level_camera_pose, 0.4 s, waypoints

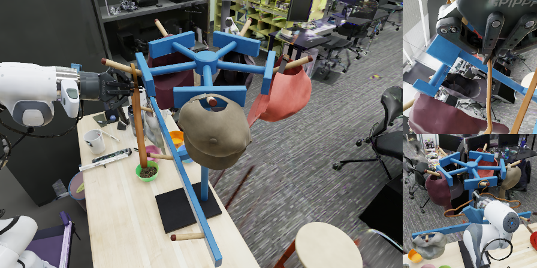R -193 394 644, 84 34 43, -8 86 -51, 6. Camera 1039, 0 67 75, 100 0 0
R452598411584534543492586449006

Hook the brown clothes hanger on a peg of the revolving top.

R454601412585531543494585448000
